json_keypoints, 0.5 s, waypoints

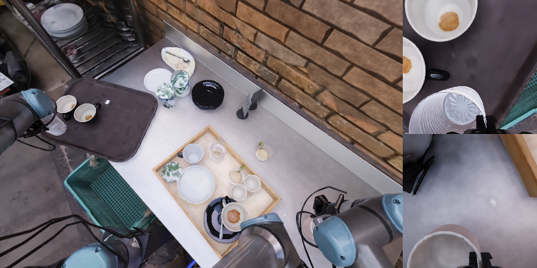R 204 -380 87, -3 -2 -100, 93 37 -4, 7. L 398 661 92, 9 4 -100, -92 -37 -10, 4. Camera 165 3 766, 39 5 -92, 13 -99 0
{"right": {"points": [207.8, -378.1, 207.0, 191.2, -385.2, 87.6, 216.6, -375.0, 86.6]}, "left": {"points": [387.4, 655.3, 211.0, 386.8, 656.1, 90.4, 409.1, 665.1, 92.8]}}

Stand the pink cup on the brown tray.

{"right": {"points": [259.1, -329.2, 327.0, 248.5, -339.2, 207.5, 263.7, -325.7, 206.7]}, "left": {"points": [387.5, 655.0, 211.2, 388.9, 656.6, 90.8, 407.3, 664.0, 92.8]}}
